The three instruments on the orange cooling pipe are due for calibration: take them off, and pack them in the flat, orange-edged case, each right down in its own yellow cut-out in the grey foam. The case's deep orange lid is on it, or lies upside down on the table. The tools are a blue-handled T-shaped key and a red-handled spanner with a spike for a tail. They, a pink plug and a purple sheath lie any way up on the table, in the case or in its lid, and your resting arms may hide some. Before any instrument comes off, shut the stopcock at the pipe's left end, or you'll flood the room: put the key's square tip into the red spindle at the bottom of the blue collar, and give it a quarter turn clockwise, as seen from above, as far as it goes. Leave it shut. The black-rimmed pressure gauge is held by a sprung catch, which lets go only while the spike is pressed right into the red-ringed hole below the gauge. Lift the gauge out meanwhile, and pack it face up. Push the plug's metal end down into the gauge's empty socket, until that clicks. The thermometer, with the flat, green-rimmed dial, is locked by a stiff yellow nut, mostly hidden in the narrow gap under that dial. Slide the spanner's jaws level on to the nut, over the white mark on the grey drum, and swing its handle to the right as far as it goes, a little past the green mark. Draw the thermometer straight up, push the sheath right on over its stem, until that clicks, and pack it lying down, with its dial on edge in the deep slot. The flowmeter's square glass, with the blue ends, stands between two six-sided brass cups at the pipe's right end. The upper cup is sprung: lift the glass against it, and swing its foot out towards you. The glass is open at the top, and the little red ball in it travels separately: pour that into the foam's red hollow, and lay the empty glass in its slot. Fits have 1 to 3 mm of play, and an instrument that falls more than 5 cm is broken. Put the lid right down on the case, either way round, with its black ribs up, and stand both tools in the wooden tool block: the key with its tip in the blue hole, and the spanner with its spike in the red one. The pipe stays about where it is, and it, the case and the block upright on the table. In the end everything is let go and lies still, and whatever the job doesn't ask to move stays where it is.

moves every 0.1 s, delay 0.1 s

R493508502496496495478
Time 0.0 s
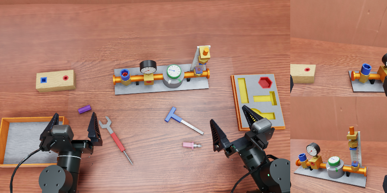C570 R553676302458506591590514541094 L452676303502506600599490499100

R486515505491492490478
R481519506489489486490
R477510505492486484500
R476500506495485484500
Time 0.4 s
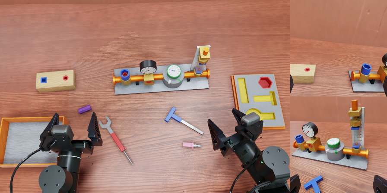C570 R549687304454527584589511545079 L452676303502506600599490499100

R476499508496485484500
R476501509496485485500
R476502509495485485500
R476502510495485485500
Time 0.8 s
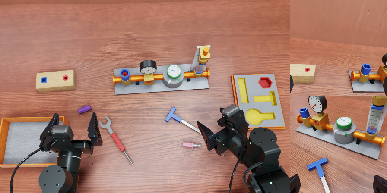C570 R542695305448550569581504558079 L452676303502506600599490499100

R476502511495486485500
R478504512495486485500
R479504513495487485500
R478504515495487485500
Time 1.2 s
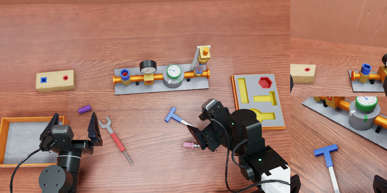C570 R537701306449567554573502568079 L452676303502506600599490499100

R478505515495487486500
R478506516495486486500
R478507515495486486500
R477507516495486486500
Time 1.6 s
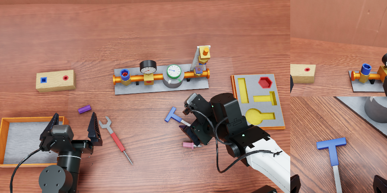C570 R531708308455582536564501577079 L452676303502506600599490499100

R478506516495487487500
R482502515498490491500
R485501514502493495500
R487501512503495497500
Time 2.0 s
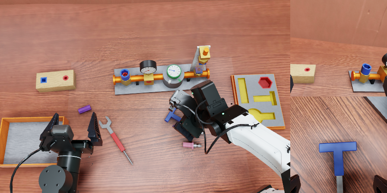C570 R527713310463590524555501583079 L452676303502506600599490499100

R487503511502496498500
R487501512503496499500
R488499512504497500500
R488498511504498501500
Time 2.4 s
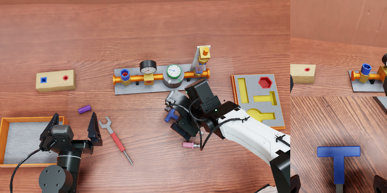C570 R525716311465591522553501584079 L452676303502506600599490499100

R489497510504498501500
R489498510503499501500
R489498510503499501500
R489497510504499501500
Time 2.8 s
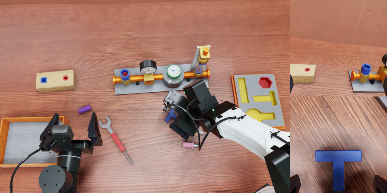C570 R525718311465591522553500585079 L452676303502506600599490499100

R490494509504499501500
R491493508503499501500
R492493508503499501500
R492493508503499502500
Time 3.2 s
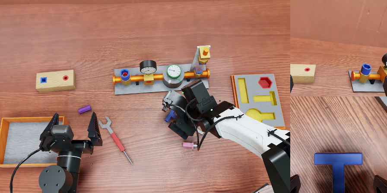C570 R524718312465591522553500585079 L452676303502506600599490499100

R492493508503499502500
R493494506
R495496504
R497498502
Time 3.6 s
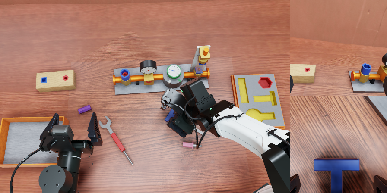C570 R522717313464590524552498585079 L452676303502506600599490499100

hold
hold
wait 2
R497503501
R495506502501499500500
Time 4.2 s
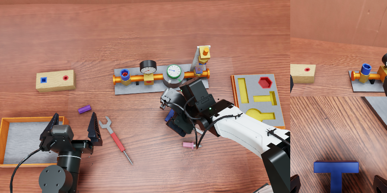C570 R522717314463590525552498585079 L452676303502506600599490499100

R495509502
R496510501
R499508501
R499508501
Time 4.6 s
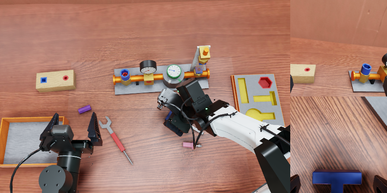C570 R520720315462589525550497586079 L452676303502506600599490499100

R499507502
R499506501
R499506501
R499505502
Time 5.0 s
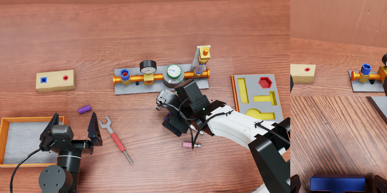C570 R519722315462589525550497586079 L452676303502506600599490499100

R500504501
R502503500
R502503499
R502503499
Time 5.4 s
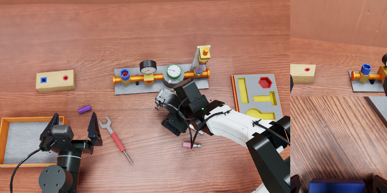C570 R518722316462589525550497586079 L452676303502506600599490499100

R502503499
R502503499
R502503498
R502503498
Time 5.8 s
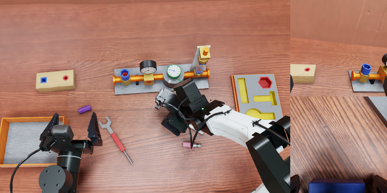C570 R518722316462589525551498586079 L452676303502506600599490499100

R501503498
R501503498
R502503498
R502503498
R502502498
R502503498
R504504498
R504503498
R504503498
R504504498
R504503498
R504503498
R504504498
R504503498
R504503498
R503503497
R503503497
R503503497
R502503497
R502503497
R502503497499500498460
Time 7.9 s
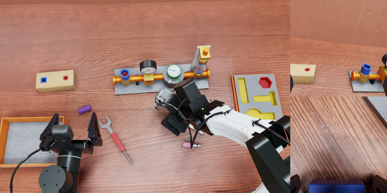C570 R518722316462589525551498586079 L452676303502506600599490499100

R502503497499500498460
R504502499500500498460
R505502500500501498460
R505502500500501498460
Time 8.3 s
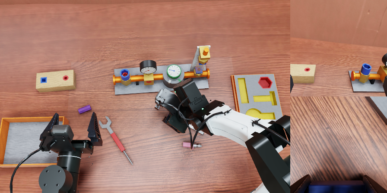C570 R518722315461589524551499586055 L452676303502506600599490499100

R504502499500500498460
R503502499
R503502499
R503502499
R503502499
R503502499
R504502499
R504502499
R503502499
R503502499
R503502499
R503502499
R504502499
R504502499
R503497499 L513493499501508499460
R503492499 L526487497502516499460
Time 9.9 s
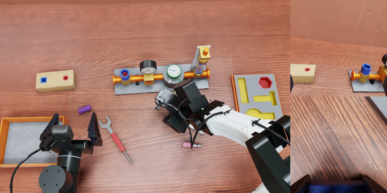C570 R518722315461589524550499586055 L453676303504506600599489497071

R502478497 L536481494503522498460
R501464497501499500490 L543474491505526498478
R496452495505496507490 L542472489505525498490
R486440497509493515490 L538474488504524498500
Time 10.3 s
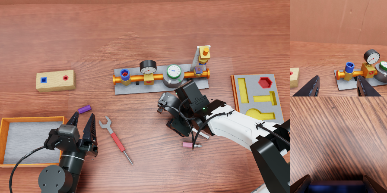C570 R522721310467593517550501587055 L462672301522504597597489478041

R481434495510491519490 L533476488504521498500
R481437486507490520490 L531477487504521498500
R482441481506489520490 L531477486504521498500
R482442480506488521490 L530478485504520498500
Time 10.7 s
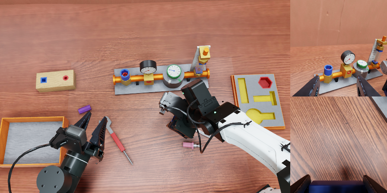C570 R520707306454587519543503590055 L471668299540502592591488461041

R481440480506488521490 L530478483504520498500
R481439478505488521490 L529478482504521498500
R482440477505488521490 L527477482504520499500
R481439476506487522490 L527478480503520499500
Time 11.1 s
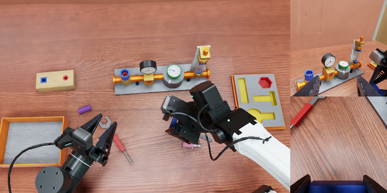C570 R517695300441579516534506594055 L478664295555499583583489445041

R481438474506486522490 L526479478503520499500
R482438473505486521490 L525479478503520499500
R483437472505486521490 L524480477503520499500
R483434473506486522490 L523480476503521499500
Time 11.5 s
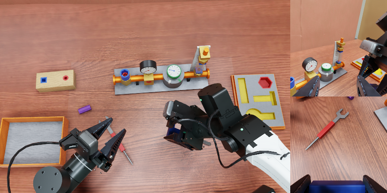C570 R515685292429570510524510597055 L485660290569498572572489431041

R482430473507486523490 L522480475503521499500
R481427472507486523490 L521480474503521499500
R481424470507485524490 L521481473503521500500
R483424469507485524490 L520481473503520500500
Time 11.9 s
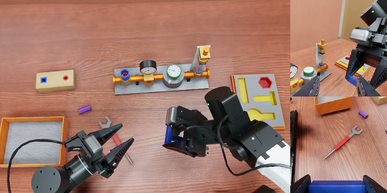C570 R512674286419559504513510599055 L490656284581496559558491419041

R485424468506486523490 L518482472504520500500
R486424466506486523490 L515483472504520500500
R487423466506486523490 L514483472503520500500
R489425466506486522490 L513484472503520500500
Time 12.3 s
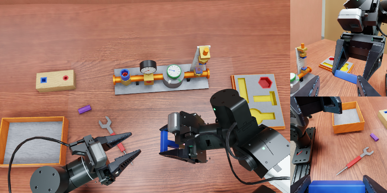C570 R509661279411546497501509600055 L495653278590495544543493410041

R491429467505487521490 L512485473503518500500
R493435469504488519490 L510487476502516501500
R496441471504489517490 L508487479502514501500
R498446474504490515490 L507489483502512500500
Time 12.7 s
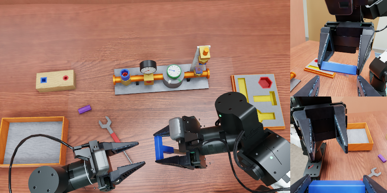C570 R506651274407534490492507599055 L497650272595495530530495405041

R500452477504492512490 L505492487501509500500
R501457480504494511490 L507492490501507500500
R502460483505495510490 L509492492501505500500
R503462484505495509490 L510491494502504500500
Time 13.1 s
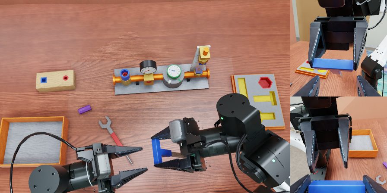C570 R505648272406531488490507599055 L500650268598495521521495402041

R503464485505495509490 L509491498
R503464485505495509490 L506492501502500500500
R502470487504495507490 L506492503503499500500
R501482491502497504490 L506492504503498500500
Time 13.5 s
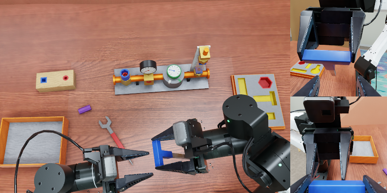C570 R506641270404526486486503599055 L502650267598496518518493402041

R500494496 L506491503504499500500
L503490503504498499500
L501490502504498499500
L500491501504499499500
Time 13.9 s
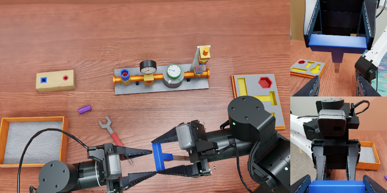C570 R506639268404524485485502599055 L504650268598497519519493402041

L500491500504499499500
L500491500504500499500
L500492500503500499500
L500495500
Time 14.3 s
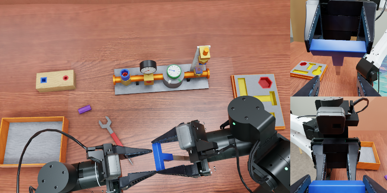C570 R506639268404524485485502599055 L504648268598495519519496402040

hold
hold
hold
L506500501500500501500
L511501502500500503500
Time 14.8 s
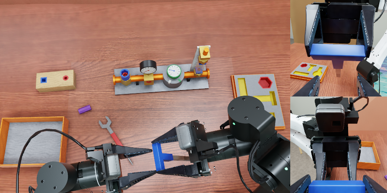C570 R506639268404524484485503599055 L505648268598496518518496402040

L514501504500500503500
L513502507500498503500
L509502507500497502500
L507500506501497501500
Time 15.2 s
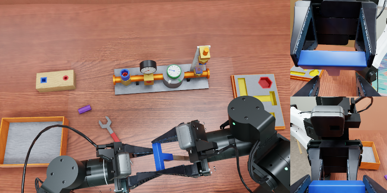C570 R506639269404525485485503599055 L509648268599499517517496401040

L507498505
L508499504
L506500503
L505500503
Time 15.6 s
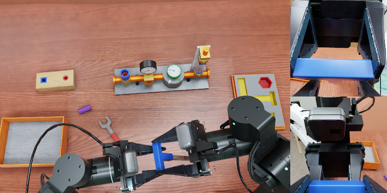C570 R506639269404525485485502599055 L511648269598499517517497402040

L506499503
L504499502
L502500502
hold
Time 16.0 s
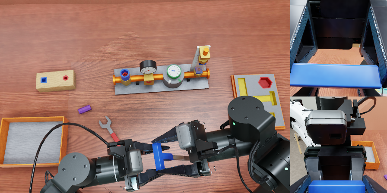C570 R506639269404525485485502599055 L513648270598499518518497402040

hold
hold
hold
L500499499500500499460
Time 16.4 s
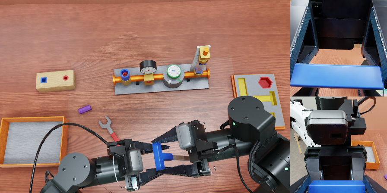C570 R506639269404525485485502599055 L513648270598499519519497402040

L500499499500500499460
L499500499500500500484
L499500499499500500487
L499500499500500500487
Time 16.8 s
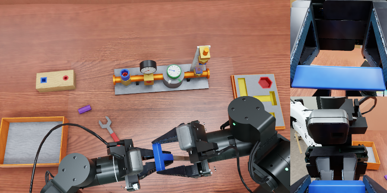C570 R506639268404524484484502599055 L513648270598499519519497402014

L499500499500500500487
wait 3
R500501502
R500500502
R500500502
R500500502
hold
hold
R500501501500500500516
R500500501500500500516
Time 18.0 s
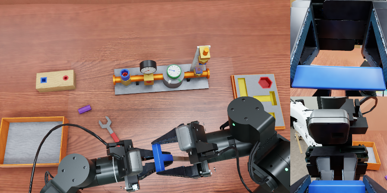C570 R506639268404524484484502599056 L513648270598499519519497402014

R500501501500500500513
L501502501
L501502501
L501502501
R505499501 L501502501
R511498503 L501502501
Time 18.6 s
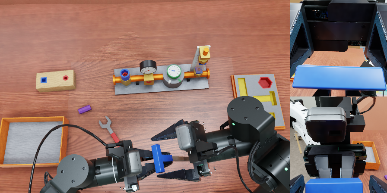C570 R506639269404525485486503599070 L513647270598498519519498402014

R517496502 L501502501
R521490500503498502500
R523486499505497503500
R524484497506495504500
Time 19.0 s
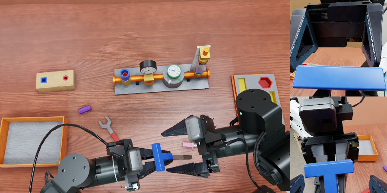C570 R513641272405528488491510599070 L513648270598499520520497402014

R515484494508494505500 L497503509497494501490
R505486494509493506500 L493506518494486502490
R501490493507494505500 L490508527492480502490
R500492493504495504500 L487505533492476501490
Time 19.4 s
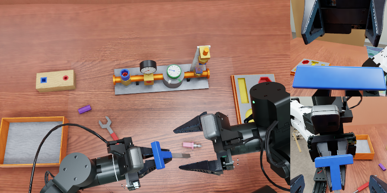C570 R517638272404527488489505599070 L512650274596503528528494404014

R500494494503496503500 L486505535491474501490
R500494495502496502500 L486506535491473502490
R500495496501497502500 L485504536491472502490
R500496498 L484502537491472501490
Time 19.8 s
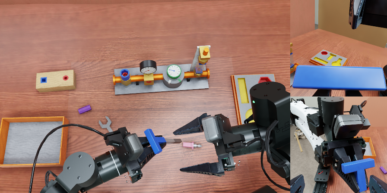C570 R517637271404525485485503599070 L509655282587510549550487414014

L483501538492471501490
L483501537492471501490
L482501536492471501490
L481500536492471501490
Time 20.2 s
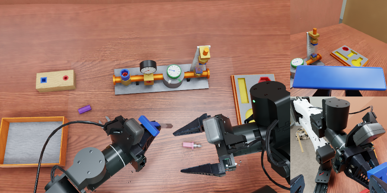C570 R517637271404524484484503599070 L506658292571519568570483431014

L480500536492471500490
L481499535493471500490
L480500534493471500490
L480500533493471500490
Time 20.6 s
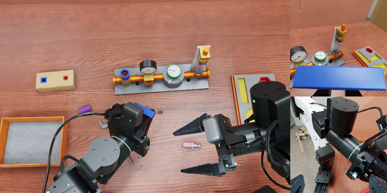C570 R517637271404524484484503599070 L501662304547531582588481457014

L479499533494471500490
L479499532494471500490
L478497531495471499490
L478496532495471499490
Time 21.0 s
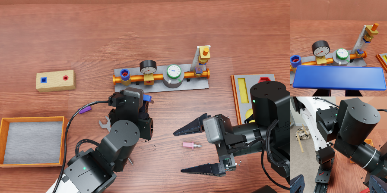C570 R517637271404524484484503599070 L498666312527541587596483479014

L478497532495471499490
L477498532496470500490
L476498532497469500490
L476497532497469500490
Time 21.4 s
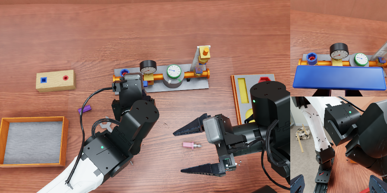C570 R517637271404524484484503599070 L495669321503550587599487504014

R498513508501503500500 L477495529498472499490
R495525516501505500500 L479494525500475498490
R495542520496507499500 L480494522501477498490
R497541516492506497500 L483493517502482499490
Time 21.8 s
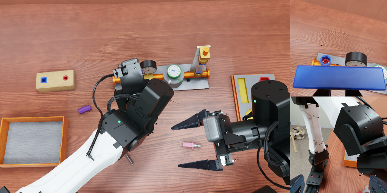C570 R515640275403521488487493599070 L491671328483556581596491527014

R497542516491507496500 L484494517502483499490
R496543519493507498500 L484495517501482500490
R495551523492508497500 L483496520500480501490
R497545517490507496500 L485496516501483501490
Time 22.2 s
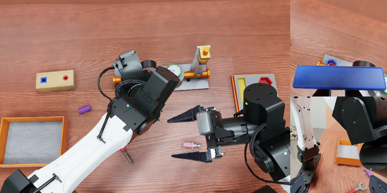C570 R513649281402519493492492599070 L489672333471559576592494539014

R497545517490507496500 L484495517502483500490
R496545519493508498500 L483494518501483501490
R496553522492509497500 L483496521501481502490
R498546515490508496500 L485496516502484501490
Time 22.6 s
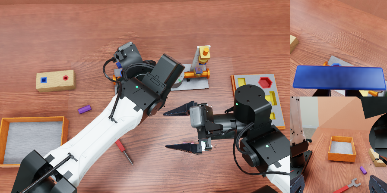C570 R511659288402518499497491600070 L487673338460562568586498551014

R498545515490507496500 L486497516503484501490
R496545517493507498500 L484496517502483502490
R495553520492508498500 L483497521501481503490
R498547512490507496500 L485497517502484502490
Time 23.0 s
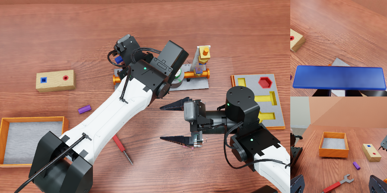C570 R509668295401516504503490599070 L485674342451564559578503562014

R499546513490508496500 L487499514504487501490
R498544516494508498500 L488501511504489502490
R497553518492509498500 L487505511503489503490
R499547510489508497500 L487505509503491503490
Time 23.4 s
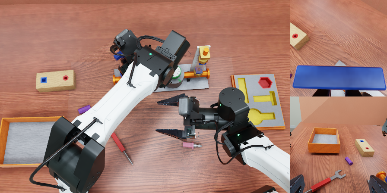C570 R507679302402515510509490599070 L484677345446565554573503569014

R499545511490508497500 L488503507503493503490
R497543514493508498500 L489500504504495503490
R496549516492508497500 L489501504503495503490
R497542510491507497500 L489502503503496504490
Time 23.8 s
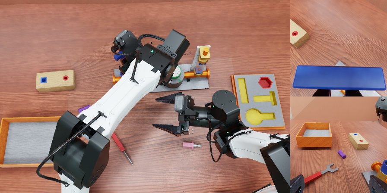C570 R506690308402515516515493599070 L484679346445565553571502571014

R497533509493506498500 L489503503503496504490
R496526509495505499500 L488504502502496504490
R496525510496505499500 L487505501501496505490
R495521509496504499500 L487504501501496505490
